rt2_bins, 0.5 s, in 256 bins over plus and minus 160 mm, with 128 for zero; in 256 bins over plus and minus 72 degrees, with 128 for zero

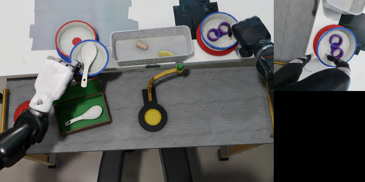R 580 -278 89, 17 7 -98, 93 33 19, 35, tips -3 89 169, -4 146 178, -13 98 123, -34 102 116, -48 104 110. L 498 171 119, 54 -41 -74, 59 -44 68, 3, tips 4 130 128, 0 162 136, 10 127 91, 27 127 89, 49 130 87. Camera 172 20 1004, 28 -1 -96, -4 -100 0

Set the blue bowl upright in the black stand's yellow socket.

0 128 128 128 128 128 128 171 128 128 128 128 128 128 128 128 128 128 128 128 128 128 128 72 73 107 132 134 127 255 128 128 128 128 128 128 128 128 128 128 128 128 128 128 128
